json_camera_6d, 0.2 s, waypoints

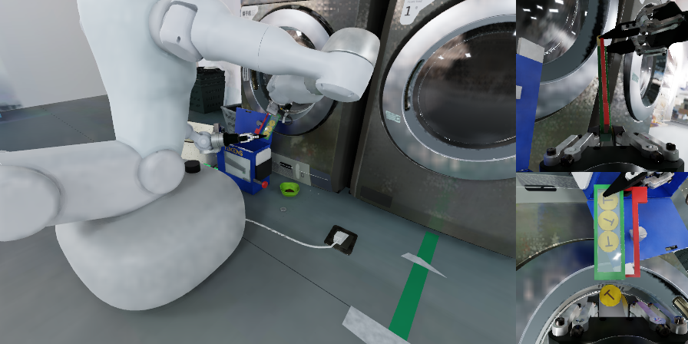R 94 -279 1105, 4 -3 100, -88 -48 2, 27. L 31 -165 1152, 98 -6 -17, -15 24 -96, 13. Camera 728, 0 -87 -49
{"right": {"position": [0.094, -0.279, 1.105], "rotation": [-0.479, 0.877, 0.048, -0.877, -0.480, 0.024], "gripper": 0.027}, "left": {"position": [0.031, -0.165, 1.152], "rotation": [-0.100, -0.970, -0.222, -0.154, 0.236, -0.960], "gripper": 0.013}}

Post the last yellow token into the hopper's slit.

{"right": {"position": [0.089, -0.270, 1.110], "rotation": [-0.483, 0.873, 0.067, -0.874, -0.486, 0.024], "gripper": 0.022}, "left": {"position": [0.031, -0.165, 1.152], "rotation": [-0.101, -0.970, -0.222, -0.156, 0.235, -0.959], "gripper": 0.000}}
